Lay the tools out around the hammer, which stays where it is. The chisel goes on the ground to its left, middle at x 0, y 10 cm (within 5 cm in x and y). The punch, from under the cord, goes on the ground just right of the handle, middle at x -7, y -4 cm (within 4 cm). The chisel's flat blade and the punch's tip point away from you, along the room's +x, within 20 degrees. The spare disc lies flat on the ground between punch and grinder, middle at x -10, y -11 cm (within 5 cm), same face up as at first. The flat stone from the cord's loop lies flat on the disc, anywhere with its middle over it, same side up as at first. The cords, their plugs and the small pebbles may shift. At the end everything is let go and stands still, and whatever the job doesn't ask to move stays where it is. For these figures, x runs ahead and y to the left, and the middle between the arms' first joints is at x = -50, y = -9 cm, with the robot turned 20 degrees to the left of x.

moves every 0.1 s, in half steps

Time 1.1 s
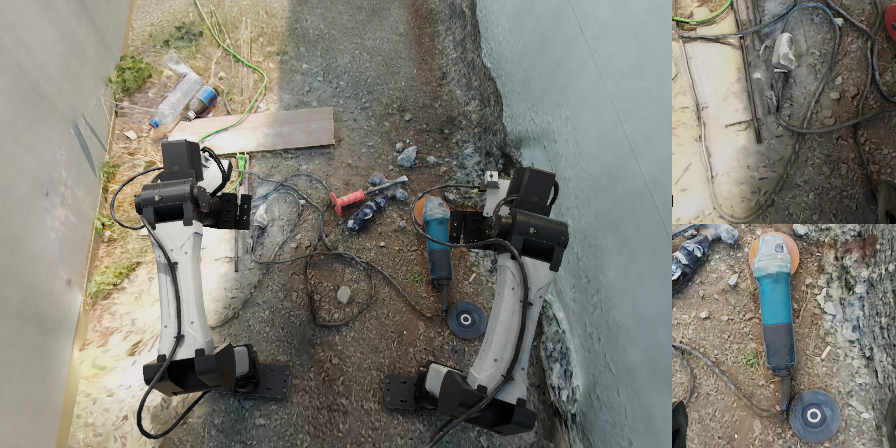C562 R578673339506588548600497493098 L450677348503589546600501492098

R501510496498498500500 L514510510500506500500
R505520491496496499500 L525518519500512500500
R508540483490492497500 L550536537500522502491
R509548475488490498500 L568550555500530502491
R511562466485486496500 L589566574502540502488
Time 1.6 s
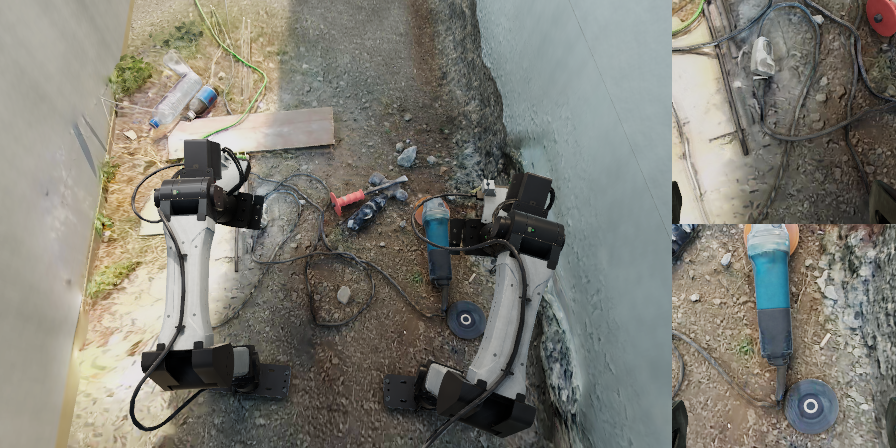C562 R580681336505591541600496495098 L458683353508589544598501480088

R513572462485482494500 L597574587504544501492
R514586458481476495500 L606576596506550501489
R516590457481474495500 L613572599508552501492
R516594457479472495500 L617570599510554499488
R516594457479472493500 L619570596510554499492
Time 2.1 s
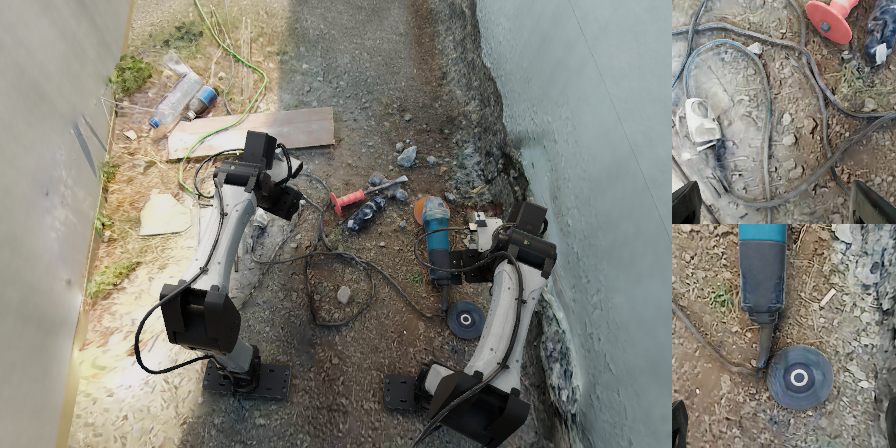C562 R583701327503597525600496507098 L477701369519591538587502450069

R518592457479470493500 L618570594510556499488
R522594456479472491500 L621564596510556497492
R524594454479472491500 L625556599511558494488
R524596454477472491500 L625556596511558494492
R524594456477472491500 L621556586509556495490
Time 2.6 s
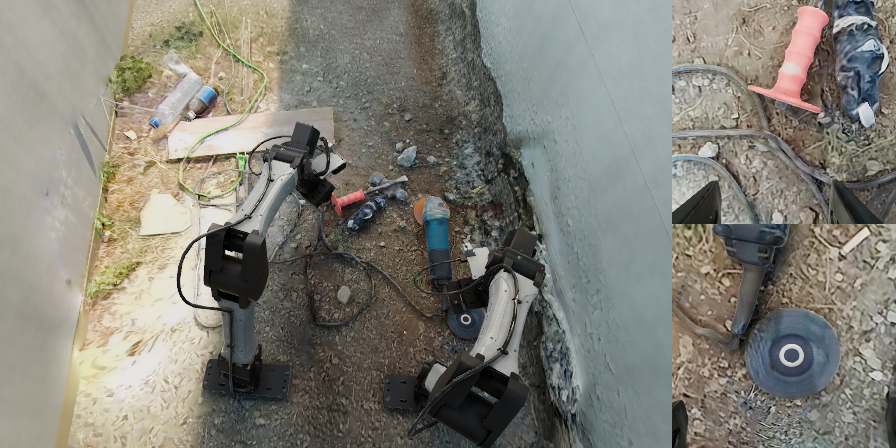C562 R587722318503600509597495522098 L499718388530590531565504424051

R524592458477474493500 L614556575505554495494
R521582465479476493500 L593546558503546495493
R520570467481478495500 L576536540501540496500
R515552476485482494500 L553526515498530498500
R511540478487486496500 L539518503496524499500
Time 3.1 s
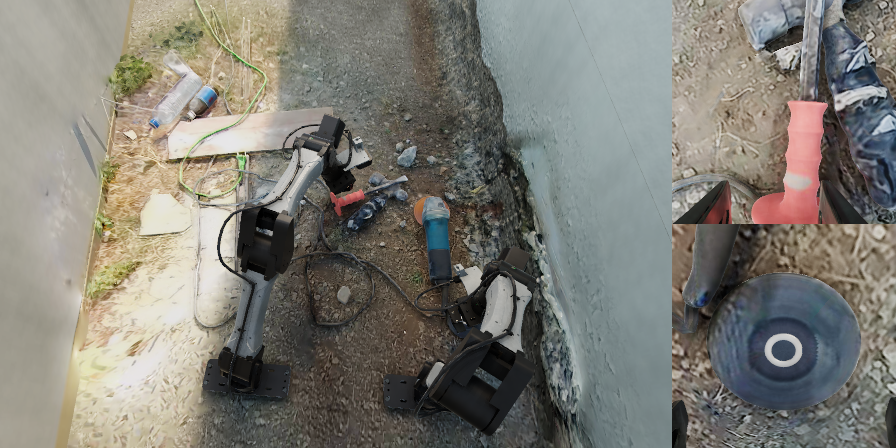C562 R591737313506600499594494534098 L513727402537589527546508412043

R506524485492490497500 L527514492494516499500
R502514488494494501500 L518510485492512499500
R498506488494496503500 L514510484492508497500
R494504485492498503500 L512508484492506497500
R492504483493498505500 L512508486492506497500
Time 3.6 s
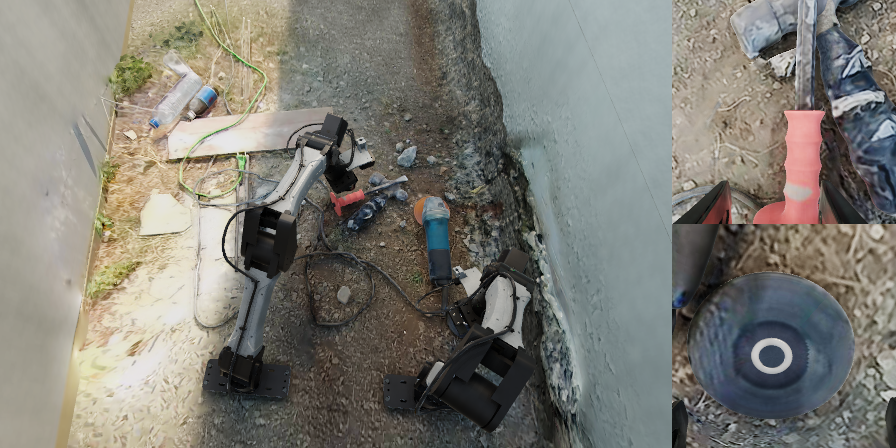C562 R592739313509600499593492536098 L514727402538589526543508410043

R490504483493498505500 L512508486492506497500
R490504485493498505500 L510508488493504497500
R490504485493500505500 L509508491
R492502489494500503500 L505504493
R495502493 L501504496
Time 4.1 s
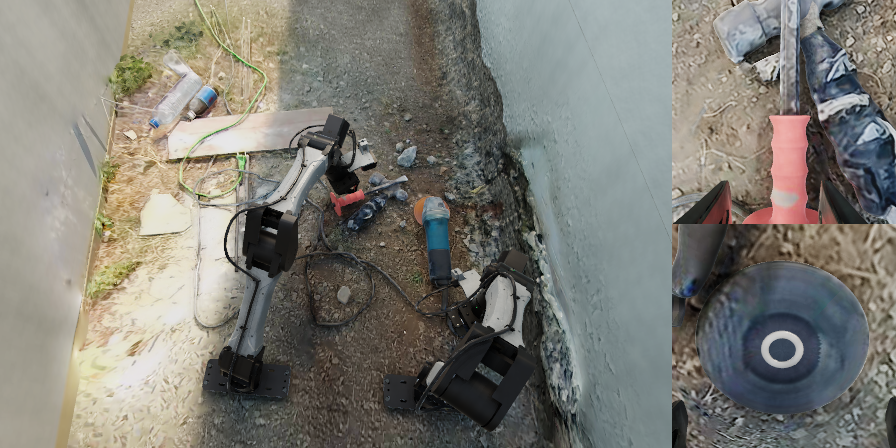C562 R591739311507600496593495537098 L516728401540589522541505409043

R497500496 L498504498
L498504500
L498504498
L498504500
L498504500
hold
hold
L498504500
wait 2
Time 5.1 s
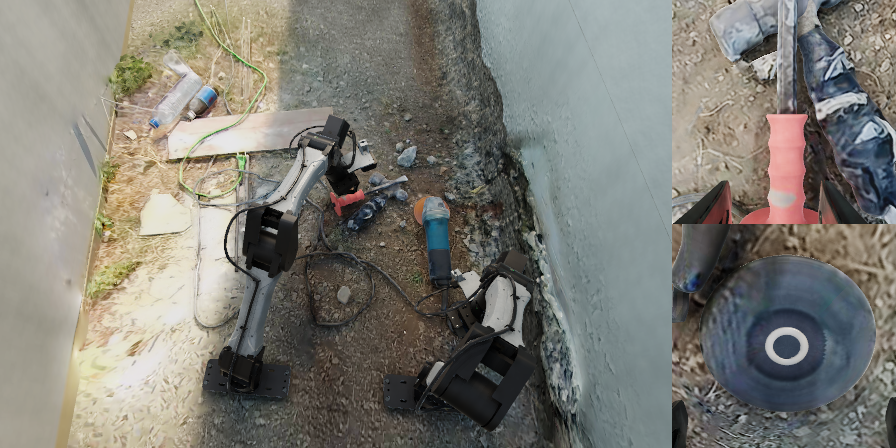C562 R591739311507600495593496537098 L516728401539589522541504409043

hold
hold
R504512497504500499500 L507516503
R507526491504500497500 L515530506
R507534489 L525550509502502500500
R510532497505498495500 L534562511
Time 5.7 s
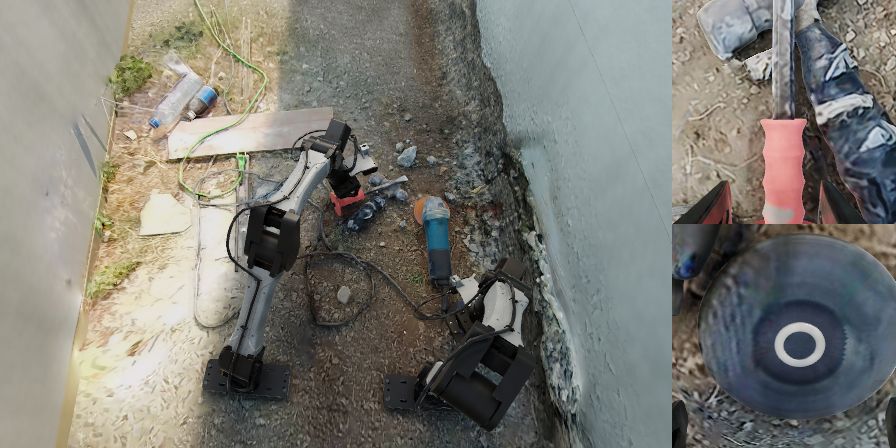C562 R590744308506600494593497536098 L517734401539590520540503408043

R511524507507498493500 L530560510
R512522510507498495500 L522552513
R510522511505498495500 L510538515506498499500
R510524511506498497500 L507532519508498499500
R507520507 L504518516506498499500
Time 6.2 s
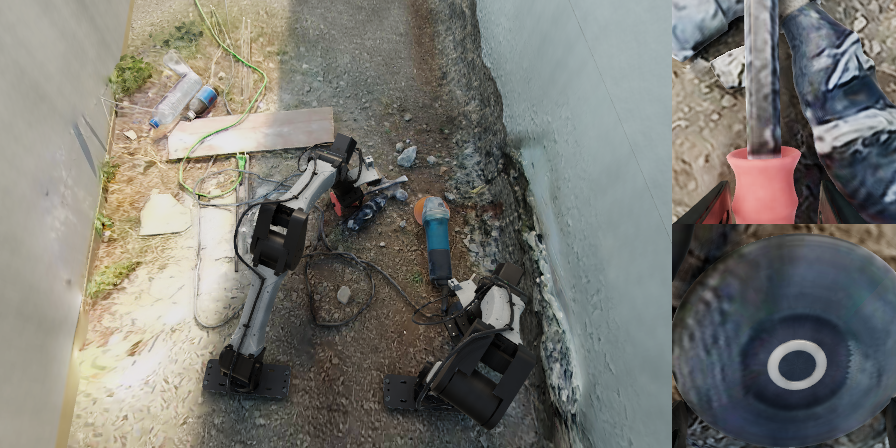C562 R591748308508600497593494536098 L520745400539590519538503408043

R505512505 L504510514506498499500
R503508504 L504500512
R503506504 L501496510
R503506504 L501496508
R503506504 L501496506
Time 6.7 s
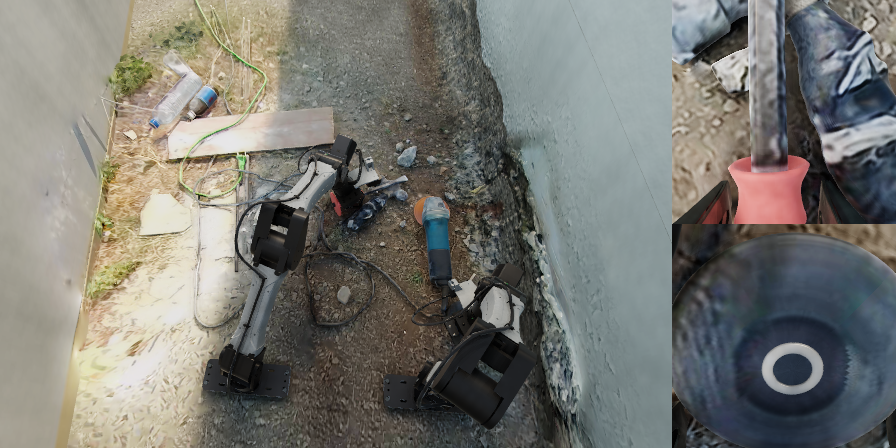C562 R592748308509600497593493537098 L521746401540589520538504408042

R503506504 L501496506
R503506504 L499496504
R500506502 L500496502
R500506500
R500506500
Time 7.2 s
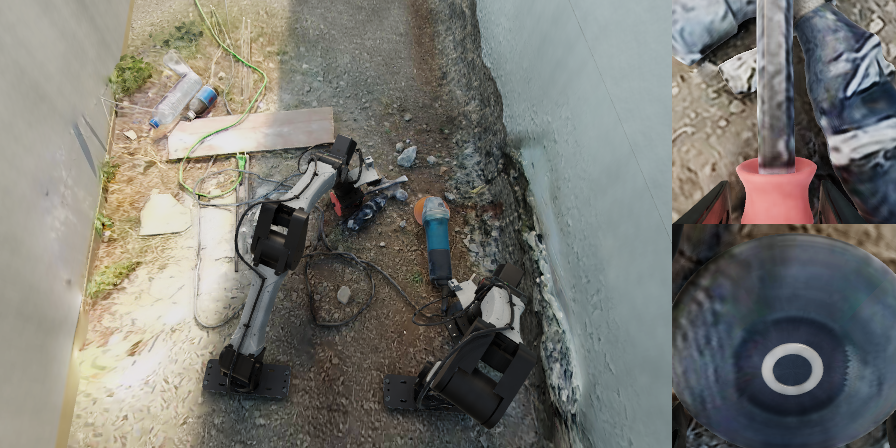C562 R592748309508600497593493537098 L521746402539589521539505408042

R500506500
R500506500
R500506500
R500506500
R500506500
R500506500
R500506500
R500506500498500500470 L500496500500500500460
R500506500498500500470 L500496500500500500460
R505504503500500498478 L498498502502500500469
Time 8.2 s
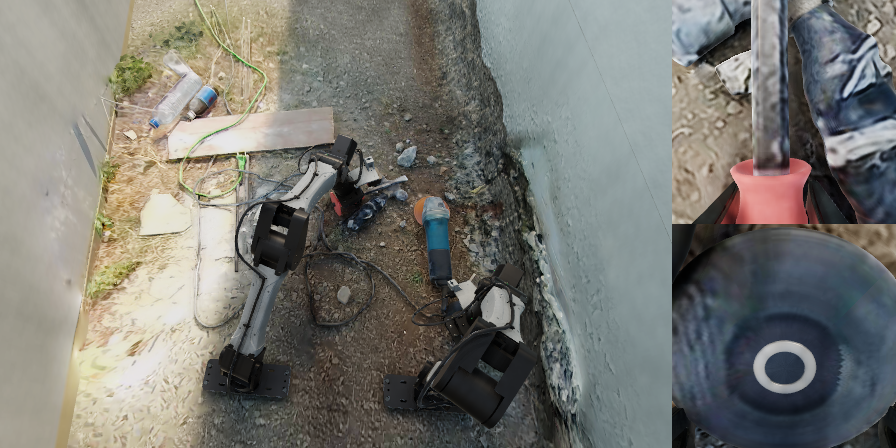C562 R591748308507600497593495537090 L521746402539589521539504408031

R505504503500500498478 L498498502500500500469
R505504503500500498478 L498498502500500500469
R507490503 L498484502
R508478503 L498470502
R507456507 L498452498
R510432513 L495436495
R506422513 L497426494
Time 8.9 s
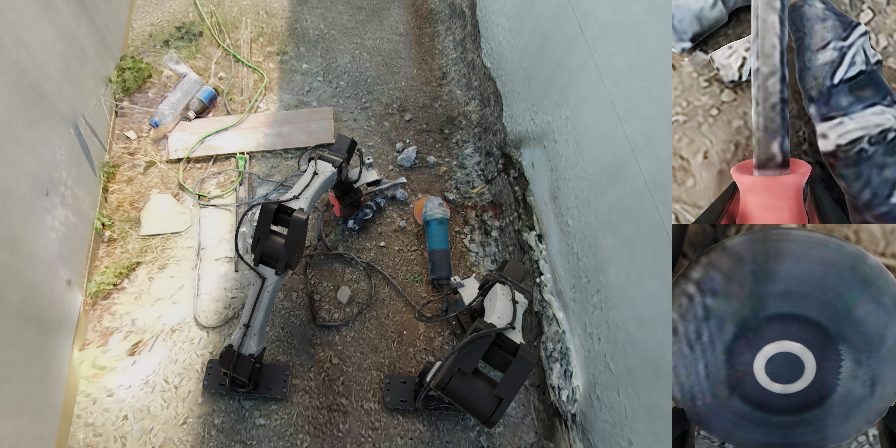C562 R593744310508600497593493537090 L520745400537591518539502408031

R499422510 L499416494507500495490
R494446499 L500418498509500495490
R489466493 L502420502509500495490
R489480493 L507424507511500492490
R492480497 L510430511513500490490
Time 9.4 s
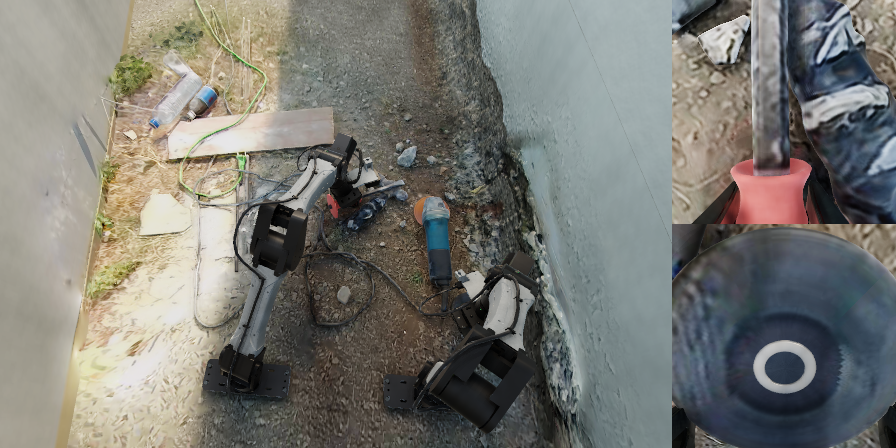C562 R593738310508600496593494537090 L518744398535592515539500408031

R494480501 L510428515515502490490
R496480503 L512428516515502490490
R499482504 L512432514515502490490
R501488504 L510446515513502490490
R500494502 L509466509507502493490
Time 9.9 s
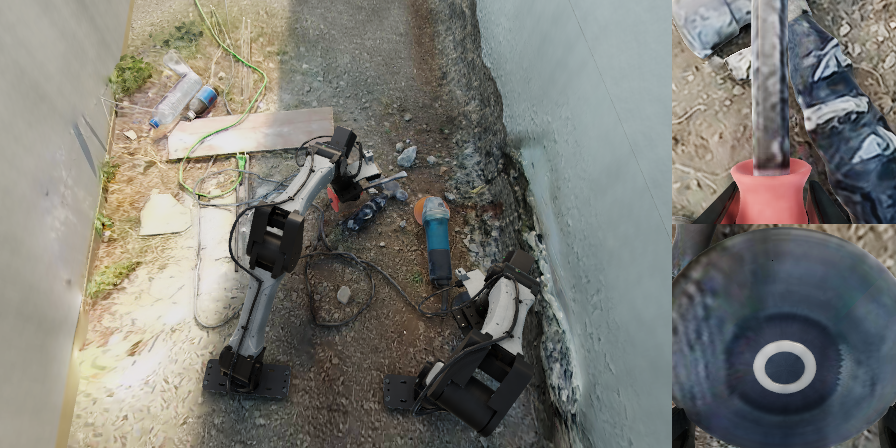C562 R592736311508600497593494537090 L519735399538590521540505408031

L507490507
L505508503
L502516500
L500518498
L498518500
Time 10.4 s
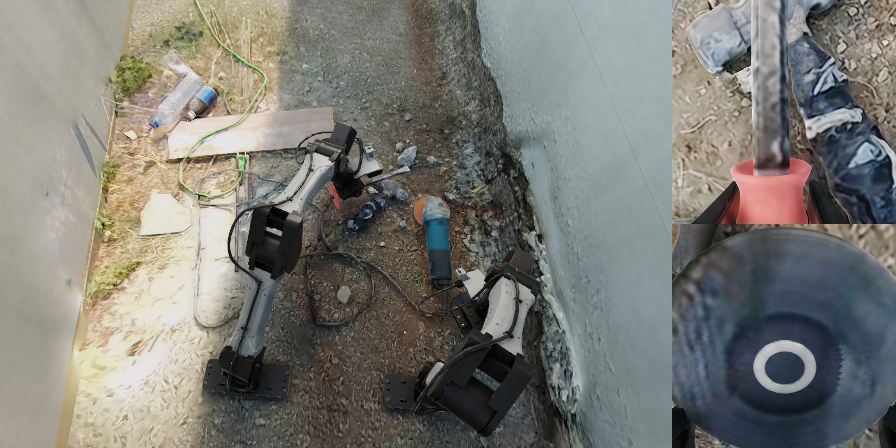C562 R592736310508600496593494537090 L520733400540589522539505408031

L498518500
L498518498
L500516498
L500516498
L500516498
R489488508502508500490 L494516499496492503490
R478476513502514500490 L490514499497486505490
R457460526502528502490 L484510498495474505490
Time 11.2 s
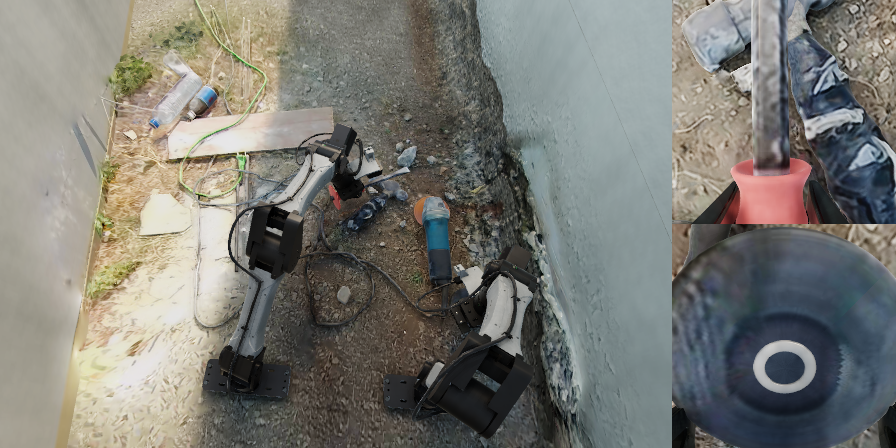C562 R591733313509600498593492535090 L520734399539589522541504409031

R442452532501540504490 L476506499493462509490
R420462552499550508490 L470500500493452511490
R406476564497556508490 L468488502497446510490
R396496575495560511490 L468482501497442510490
R395506584495564511490 L468472501500442512490
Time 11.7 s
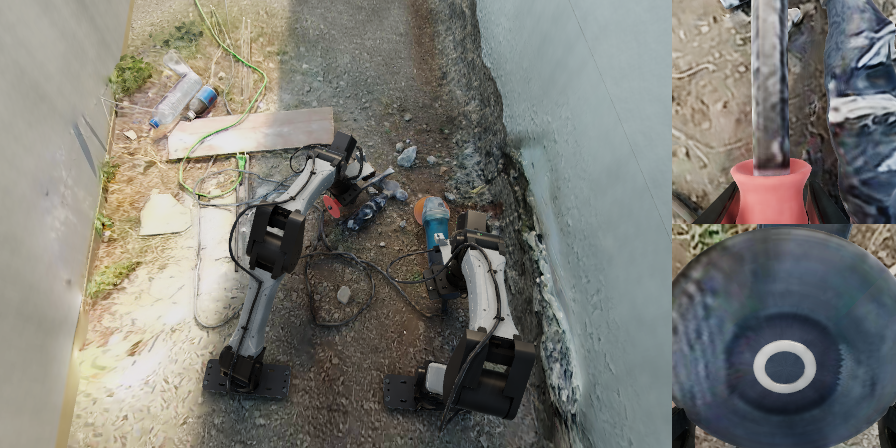C562 R574726328507600499599493515090 L516741398528593522563500422031

R397510589497566510490 L470458504502440512490
R398508595499568510490 L470454502504440512490
R411530587499562508490 L468460501502444512490
R422554580499558508490 L465466499504448512490
R450586558497546507490 L465488499504456512490
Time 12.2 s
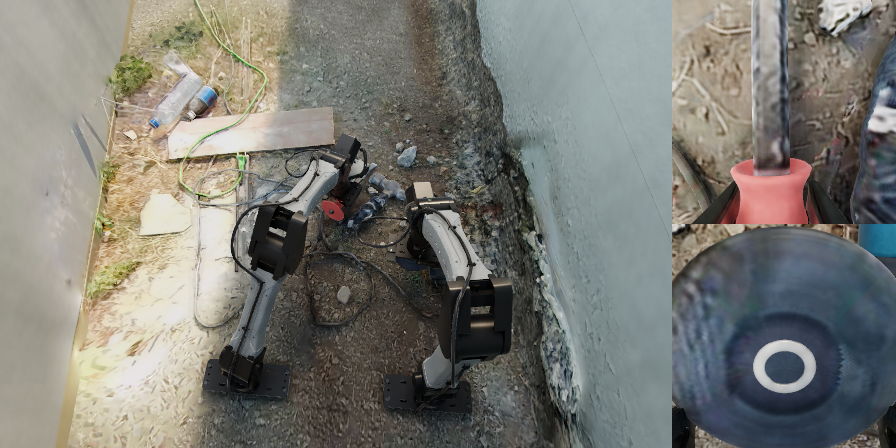C562 R555730345502600497599497485090 L513742398516595525583501444031

R470604547499536504490 L467510499505464509490
R485594536503526504490 L471520496505472509490
R489586524502520502490 L478518499507478507490
R492572513502512502490 L485504508511484507490
R493564507500508502490 L483512506509488509490
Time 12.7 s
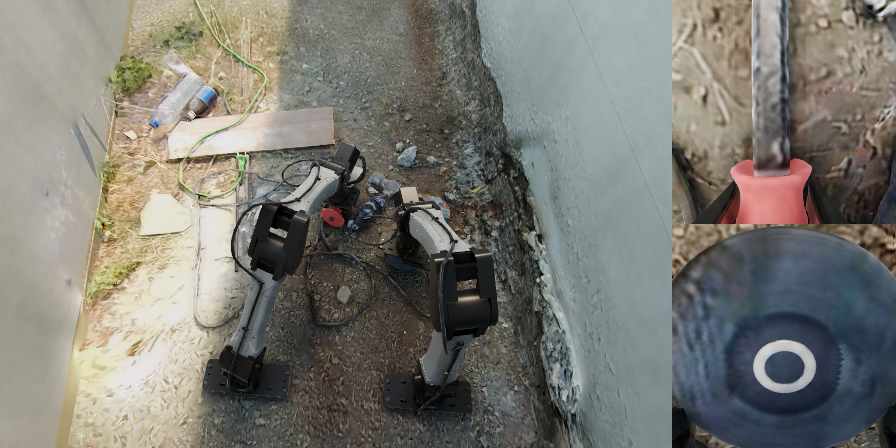C562 R552744351501600498596498471090 L512748397513596526588501453031

R496560501 L480520505507490509490
R500560498 L480530505505492509490
R499542494 L482524504505492509490
R501524492 L482518504503492510490
R501514492496500501514 L480518503503492510517
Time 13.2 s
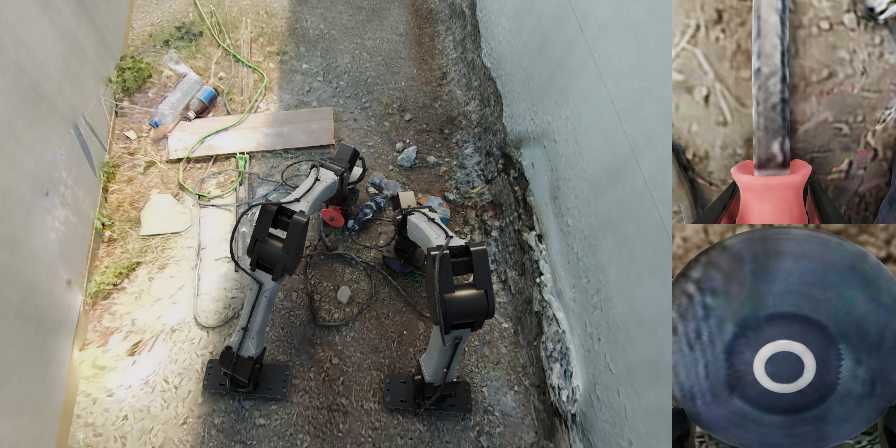C562 R551750352501600499595499470090 L512748397513595527589501454031

R501514490496500501509 L482518503503492510517
R501514490496500501508 L482518503503492510515
R501514490 L477520495500492512500
R501514490 L474522488496492515500
R501514490 L473524484494492515500
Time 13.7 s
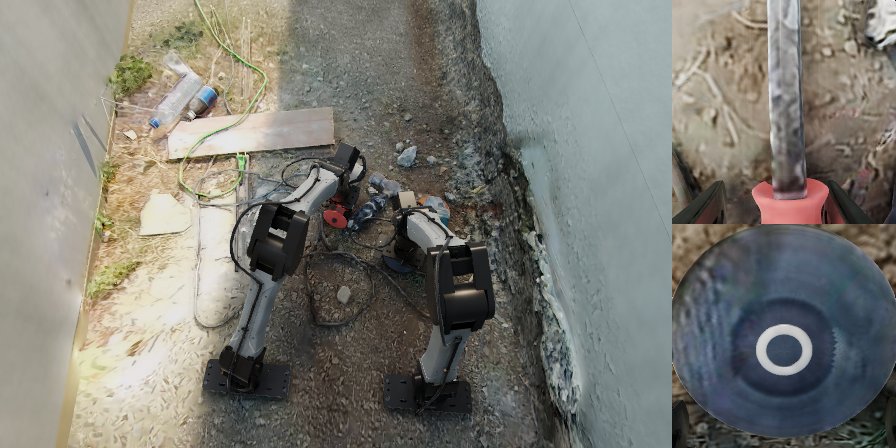C562 R551750352500600499595499470097 L513748400514594531589502455047

R501514490 L475520483494494513500
R501514490 L478518487493496511500
R501510492 L480512489495496509500
R501508496 L487508492495498507500
R501506496 L491508491497498505500
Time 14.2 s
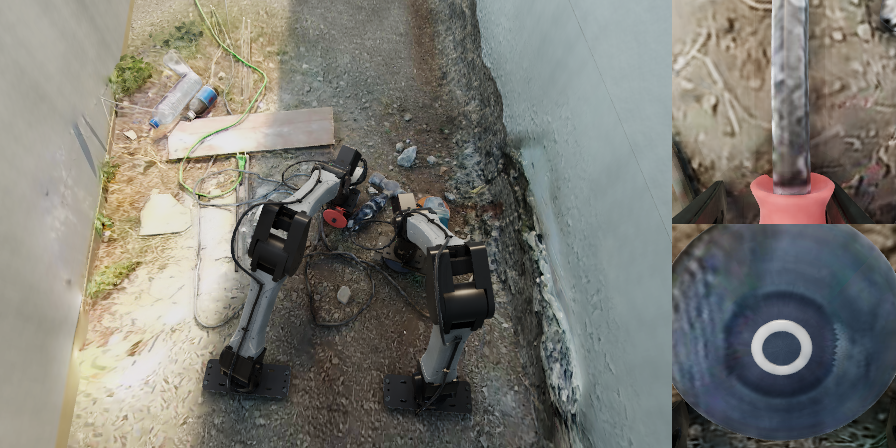C562 R551751351500600498595499470097 L512749399510594531590504456047

R502504498 L493506493
L491506493
L493506493
L493506493
L493506493
L493506493
L493506493
L493506493
L493506493
L493506493
L495506495
L495506495
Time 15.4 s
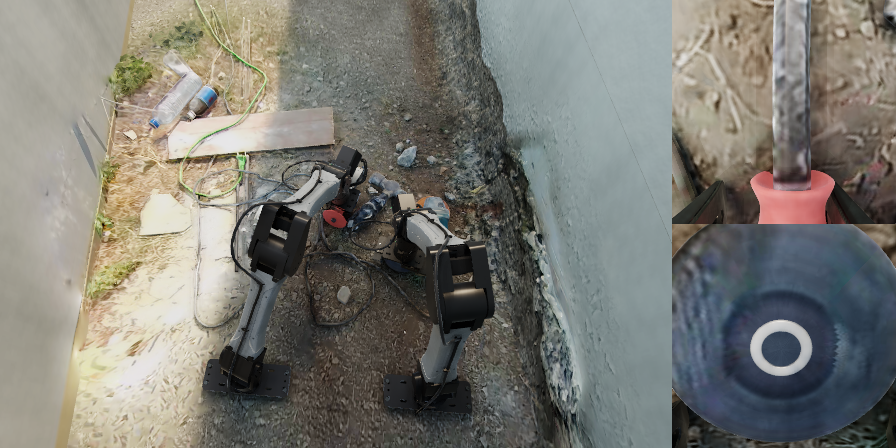C562 R551751351500600497595499470097 L512749398509595531590505457047

L495506495
L495506495
L497506496
L497506496
L497506496
L497506496
L497506496
L497506496
L497506496
L497506496
L497506496
L497504496
R500490498 L500486498
R499480496 L500468498
R497464494 L502436502
R497446490 L512402514
R495424495 L523376533511502490500
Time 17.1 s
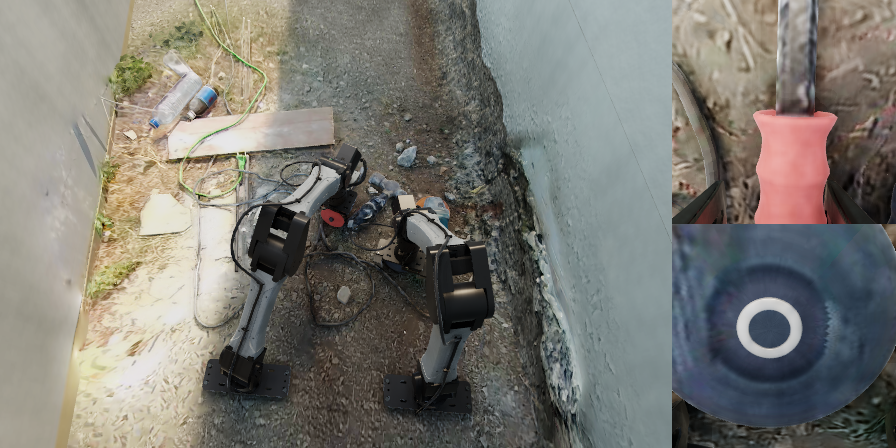C562 R552750348501600493595497470097 L508745393502598521590508457047

R490404499508500501500 L529362546518502485500
R471402496514502500494 L490386556524494484500
R454410486516506498494 L454416557524486483500
R432436473518510496487 L411452559526478482493
R421458467519514493490 L395450571533474479493
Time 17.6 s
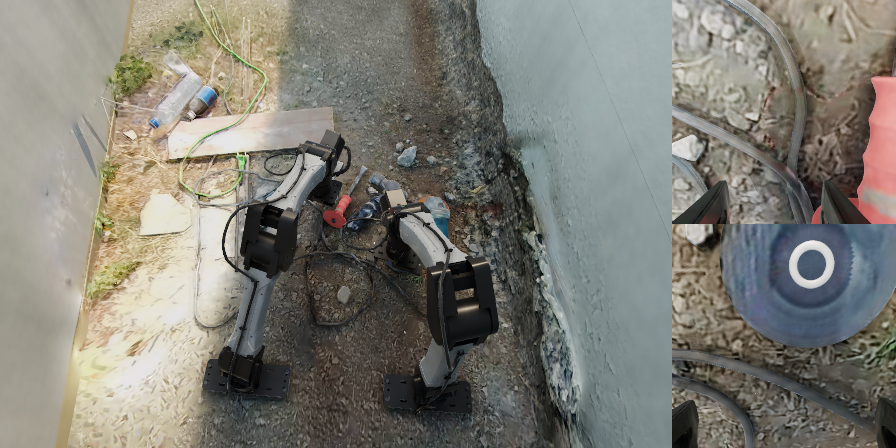C562 R543739345501600497596498470085 L493741394496599515594509466043

R420474463519518493485 L397436589547472477492
R421482469523522493490 L406426608557474476500
R422480479527524494486 L409430616559476477494
R423478483530524496490 L408434618560476479500
R428476488530524496488 L402438619558476482494
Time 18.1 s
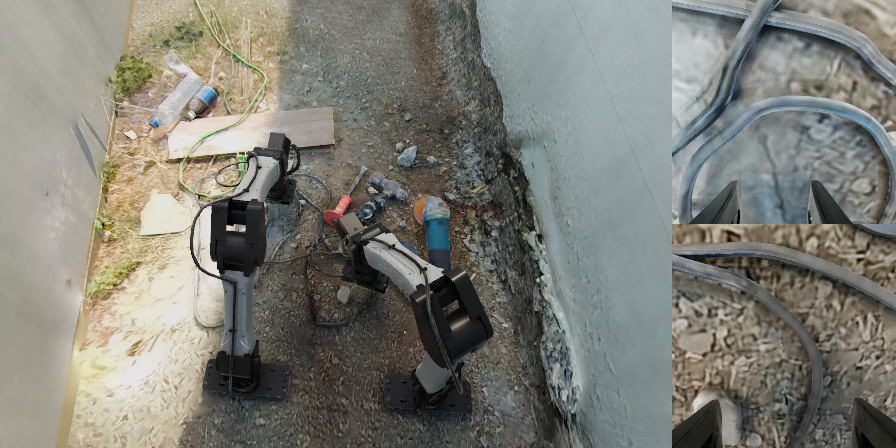C562 R526740335507600502594494466063 L464745398493598518599509490032

R432476489528524498492 L397438617558476484500
R445476494526522498491 L405436616559478486495
R451478497524520499494 L411442616557480488500
R462480501522518499494 L435442610553486490500
R467480507518516499500 L449446608551490493500
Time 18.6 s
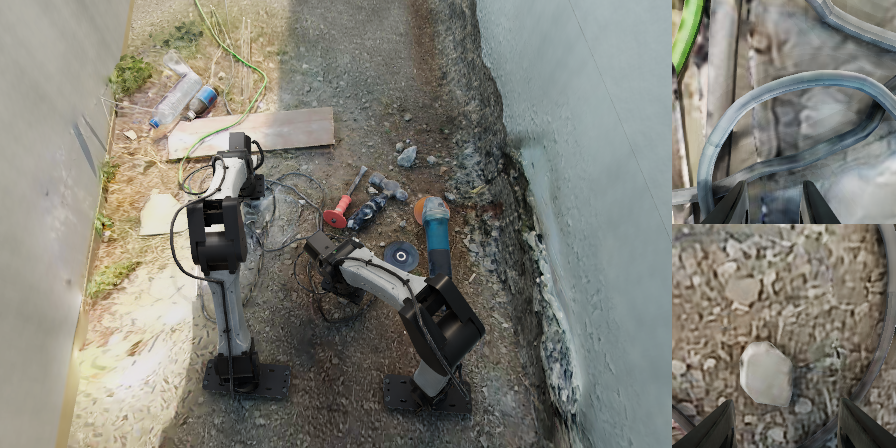C562 R515740329510599510591495458050 L445746402493597524600506507026

R480480513516512500500 L466446604548494495500
R486478518514510500500 L476448600546498498500
R491476520514506502500 L484448599544498500500
R491476520512504502500 L487448597544498500500
R490476518512502502500 L487448595544498500500
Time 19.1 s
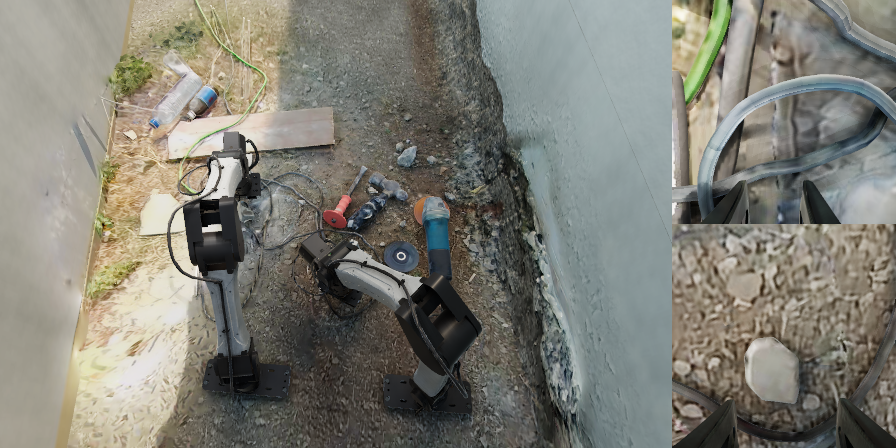C562 R514741329512599511589495454050 L443746403493596526600505508026

R490476518512502502500 L487448595544500500500
R492480515510500503500 L489450592542500500500
R495484511508500503500 L490452584538500501500
R497488507 L495458567533500501500
R497488505 L501464552526502500500
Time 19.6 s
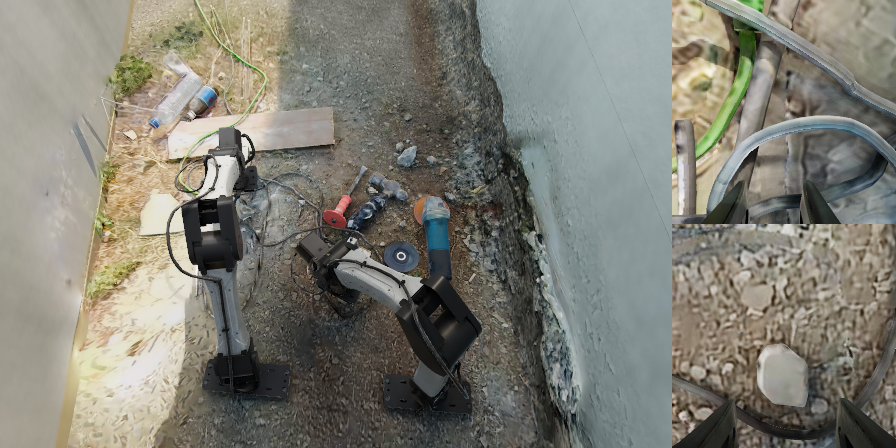C562 R513739331512598515588496454050 L441744409493594534599503510026

R496490503 L504468546524502501500
R498494500 L506470540520502501500
L504474532516502502500
L504480518510502501500
L508494497
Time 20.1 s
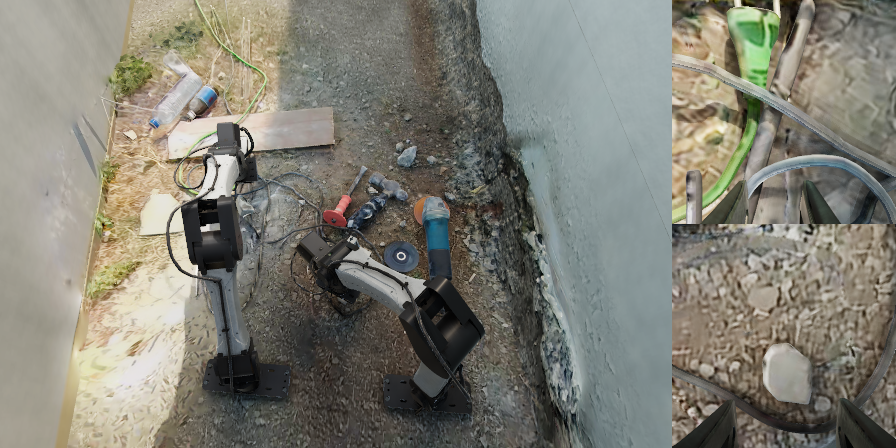C562 R513738331511598516589498454050 L440740417492589545599503510026

L510502484
L510504482494502499500
L510502484494502499500
L506504483494500499500
L504502485
L502500488
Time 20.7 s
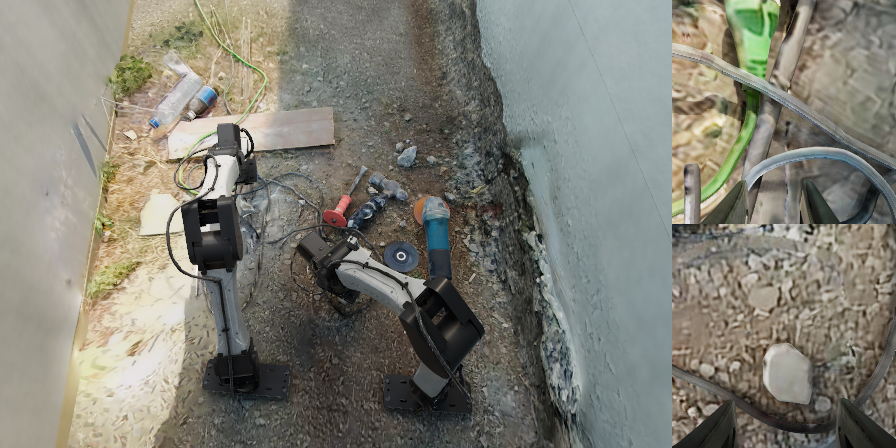C562 R513738331510598516589498454050 L440741415492590543599503510026

L503496493
L502496498
hold
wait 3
R500508498 L498502500500508500500
R500516498 L496502501500516502500
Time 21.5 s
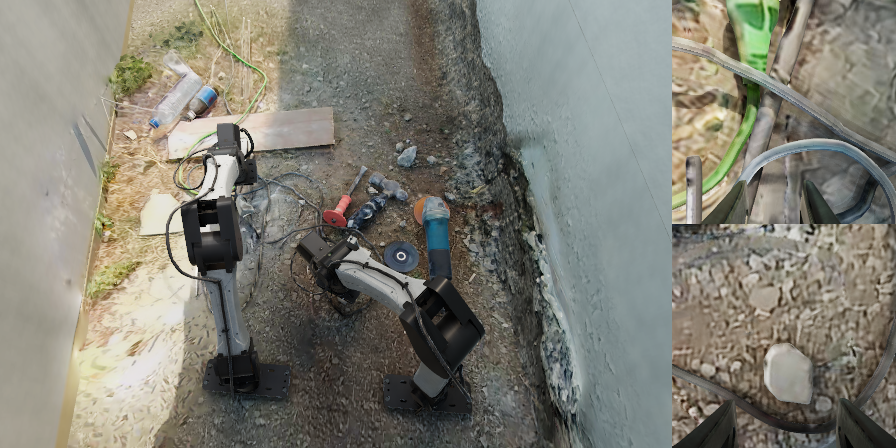C562 R513738331510598516589499454050 L440740415493590543599504510026

R501526496 L496500503501530504500
R503536493 L496500503501542506500
R503542493 L490498503501552508500
R501544496 L488498504501558510500
R500546498 L489498506501562510500
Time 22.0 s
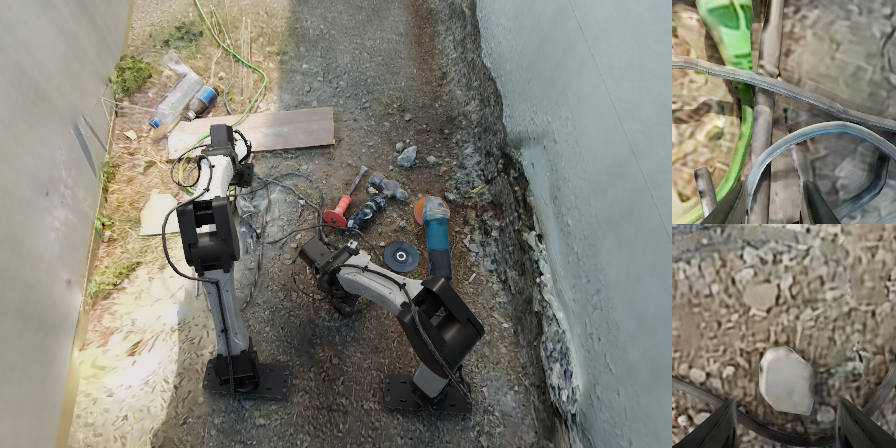C562 R513742330509598517589500454050 L438740413499590543599508486026

R500546498 L493496509503564510500
R502546498 L496500513503564508500
R504544497495502497500 L497510508501562508500
R504542497495502497500 L499522504497554505500
R503542495495502497500 L502536500494546503500
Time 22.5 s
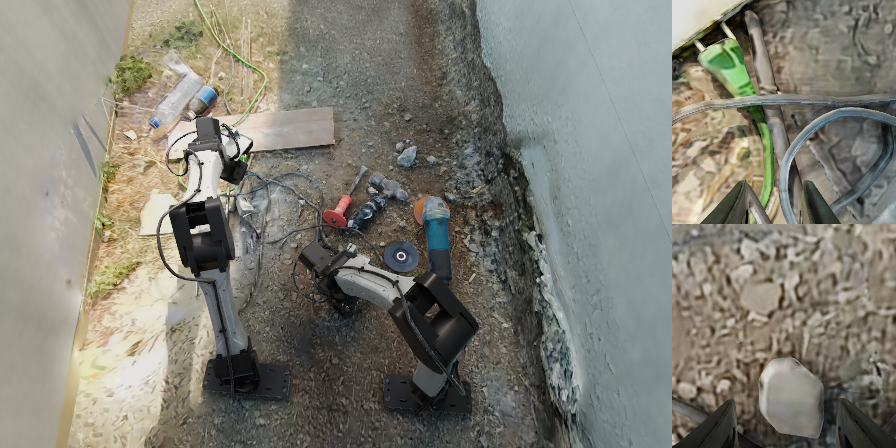C562 R513747331509598518589500454050 L435735415508588546588516455026

R505534495495500497500 L504542497492532501500
R505528495495500495500 L506540497492522499500
R505522495495500495500 L506534501493514497500
R505522495495500495500 L505530503495508495500
R505520495495500495500 L505532503495506495500
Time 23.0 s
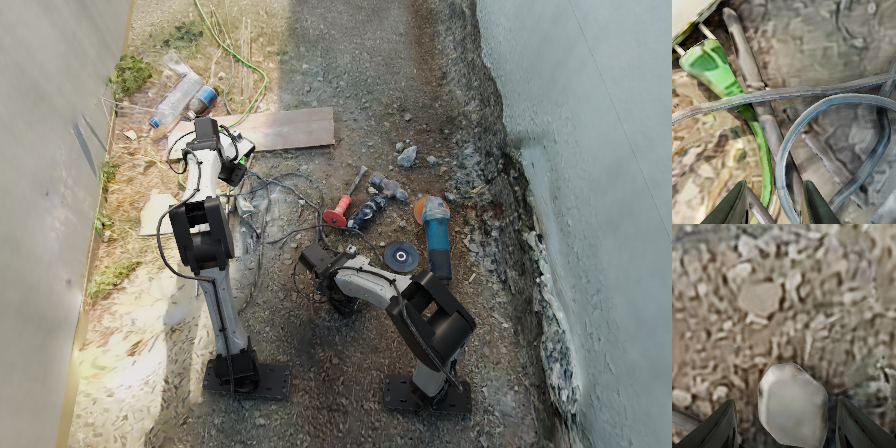C562 R513749331509598518589500454050 L435736414511589544583516447026

R505520495495500495500 L503534504495506495500
R505516495495500497500 L500530502495504497500
R503508495 L500518500
R502502498
R504502497 L501494504
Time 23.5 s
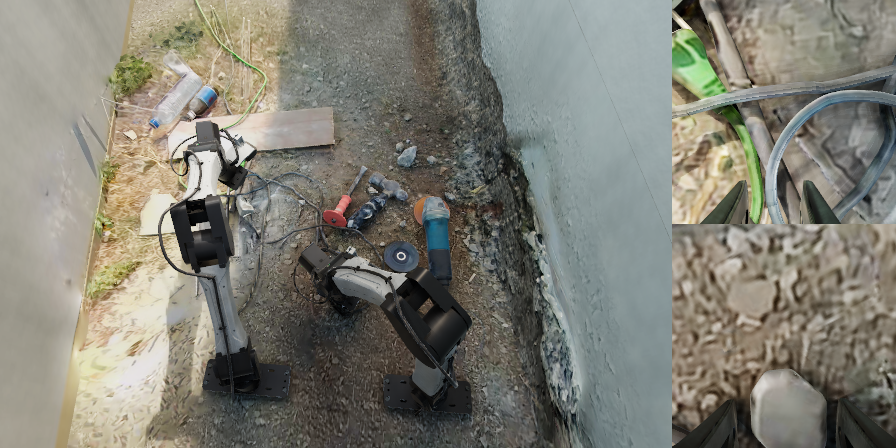C562 R513751330510598516589498454050 L435740414513590541582513445026

R504502497 L501494504
L500496502
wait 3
L498508502
L499518504
L499528504
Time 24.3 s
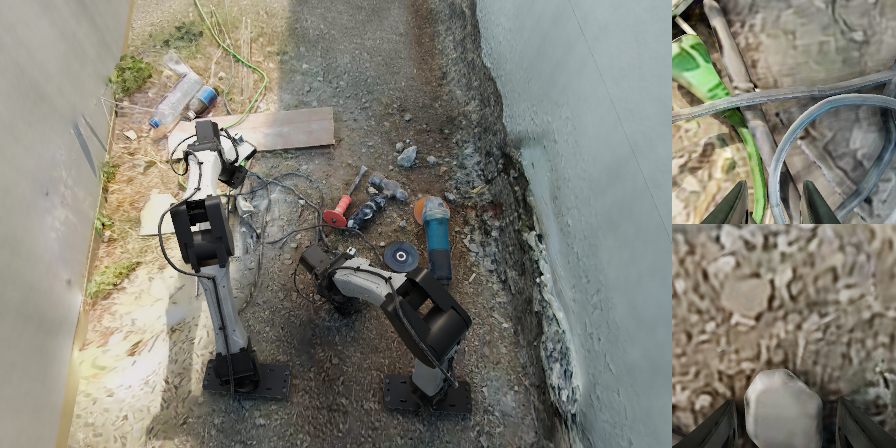C562 R513751330511598516589498454050 L435740415513590542582514445026

L497538507
L499548504
L498554502
L498544500
L500532500
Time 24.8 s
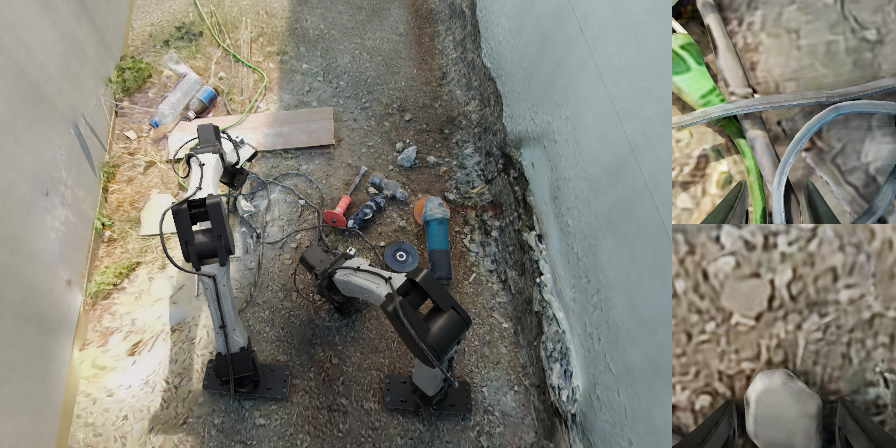C562 R513751330511598516589498454050 L435744416514590542582514445026

R498500500500500500461 L498526498498500500473
R498500500500500500461 L498526498498500500473
R498500500500500500478 L494526501500498502491
R500498500500502500478 L492526501498498502495
R500498502500502500478 L494522501498498502495
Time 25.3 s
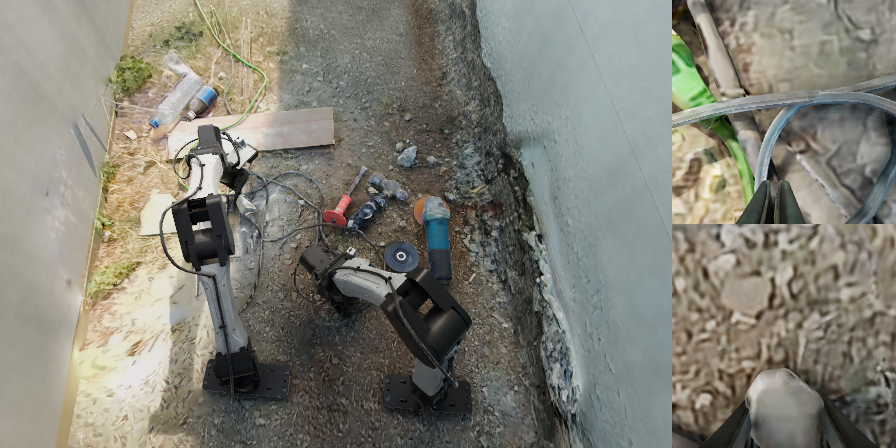C562 R513751330510598516589498454033 L436745416515589542582513444005

L492520501498498502495
R500482500 L502512500
R500466500 L510502497
R500440502 L523498493498502502495
R499416506 L537496489498506502495
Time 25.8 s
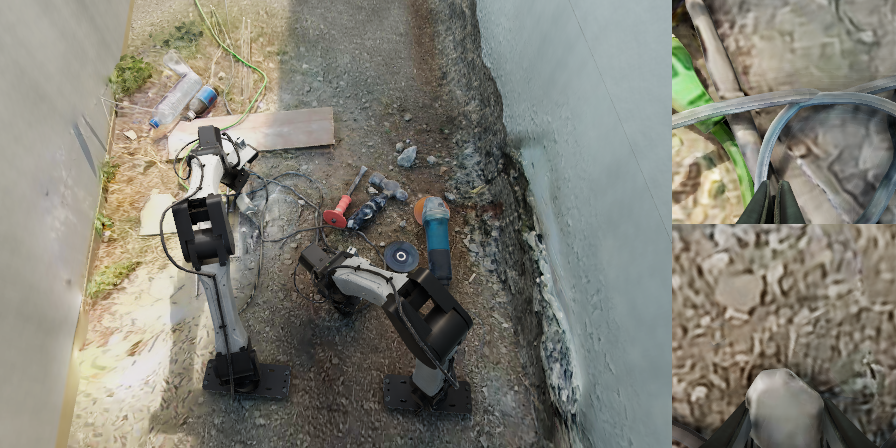C562 R514748330512598514589496454033 L436745416516589543582513444005

R515412518 L544494484498510502495
R536422523502498502490 L558494480496516503495
R562452528 L571496474494522503495
R571474532497492496490 L583496470492526499495
R570486537500490498490 L587496461492526497495
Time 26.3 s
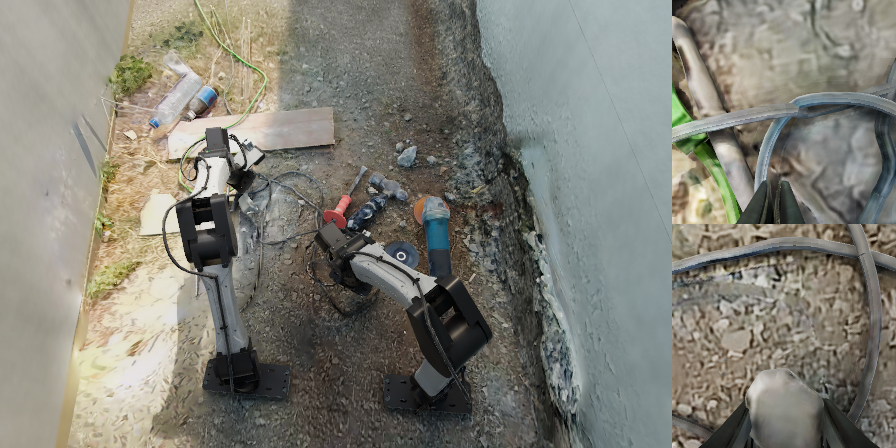C562 R522738336511598515587497452033 L441746417515588545578518440005

R568492537500486500490 L583492458490526497495
R568496537502486502490 L578490453489524495495
R564494541504486501490 L580490448487524496495
R563494544505484503490 L581492442485524494495
R561494546507484503490 L584492438485524494495
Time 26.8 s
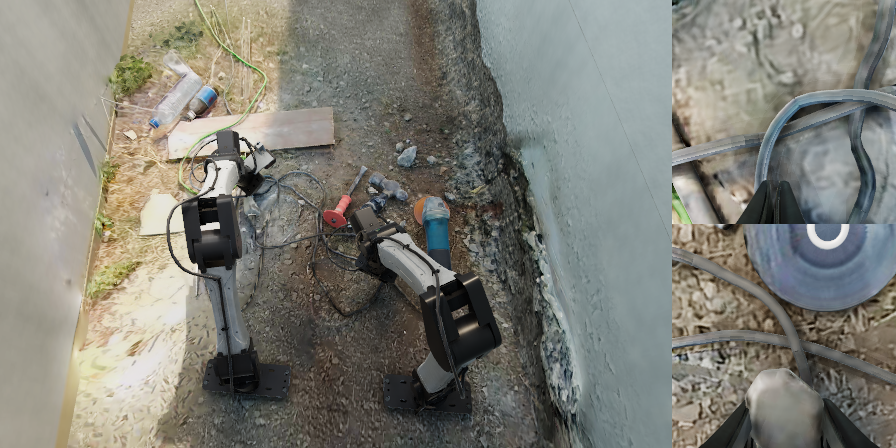C562 R538739343511598513588496453033 L447747416517587546572522434005

R561496548505484503490 L584494436483524492495
R561498546504484501490 L583494432483524492496
R551500543504486501490 L581496432481524493496
R542500542504486501490 L579494432483524492500
R519498536504488501490 L556474456491518493500
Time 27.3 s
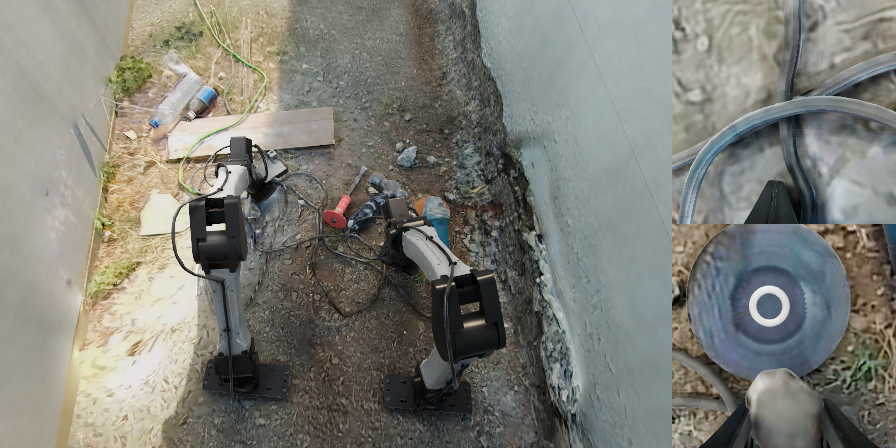C562 R551741348511599512590495456033 L454750411520589542566519428000

R500500500500500500490 L500500500500500500500
R500500500500500500490 L500500500500500500500
hold
L507498495
L507498491
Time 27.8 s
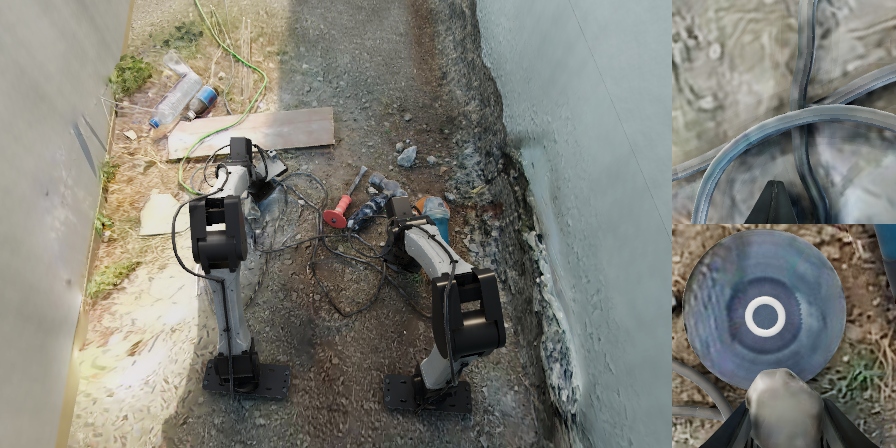C562 R551741349511599512590496457033 L454750412519588544566522428000

L507498489494502499500
L507498489494502499500
R502508516502498500490 L507480491494498499514
R504516532504496501490 L507462493492494497505
R507526548506494501490 L503436495492488497500
R509532563508492503490 L500416502492482497500
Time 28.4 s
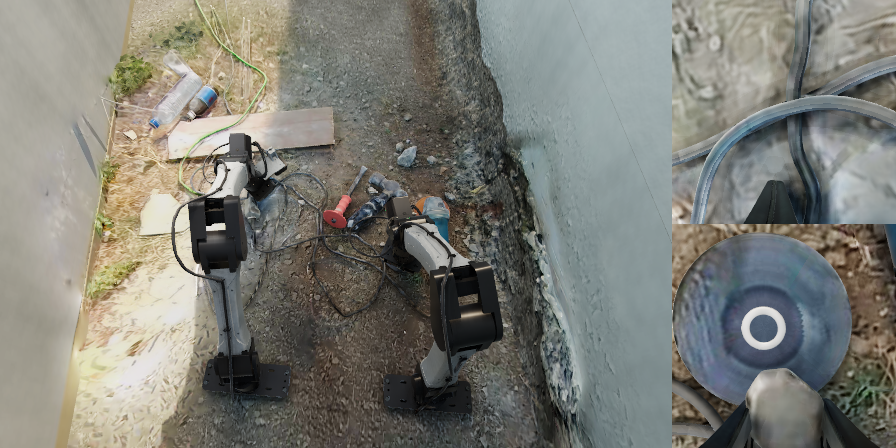C562 R552745351511599511591495458033 L454747411518590540569517429000

R505528562510492503490 L503402506493480497506
R500524557510492503490 L505398503495478497506
R495522539510494503490 L505408489491476495507
R496524531508496503490 L505416475487472494505
R497512525507498503490 L499430462487462494513
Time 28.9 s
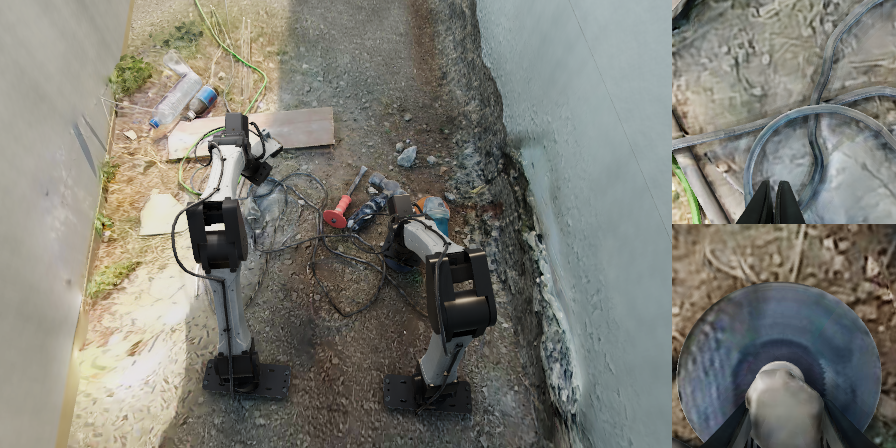C562 R553749357510598515592497460033 L453732412514592537578513439008

R498506514 L496444454485454496512
R499506510502500502518 L492454443487448496518
R499506510502500502518 L489448439490446497512
R499506510502500502515 L485442437493444497518
R499504508 L484438444498442498512
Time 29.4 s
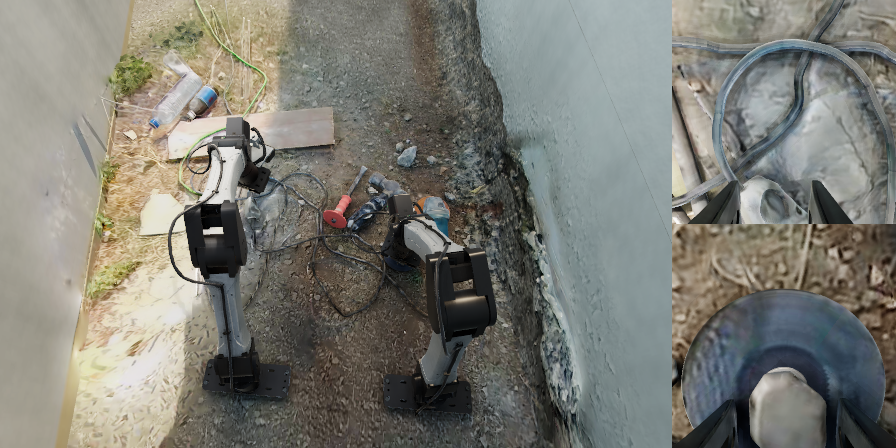C562 R553749358509598516592497460050 L452732401506596526593504464037

R499486506 L484446442498442498518
R499468506 L482450442496442499512
R503430504 L482454442496442499518
R504394499 L480454442494442499512
R530376470504488499500 L481456448496448501512
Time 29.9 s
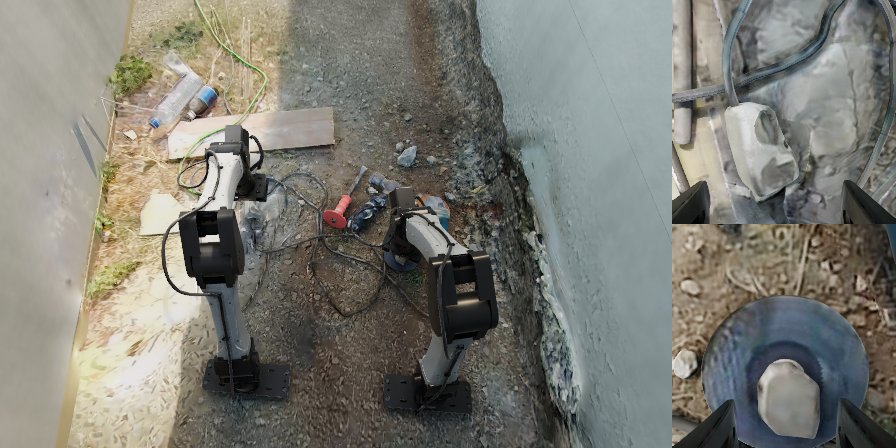C562 R553741359509598516592498460050 L450731390500598518600501496064

R552372438506474499500 L484456456498456500507
R575394403504464497500 L490458471502470502500
R584418381500456498500 L492458483506480501500
R574444380495452497500 L493458491508488503500
R562452394496450499500 L495458493508492503500
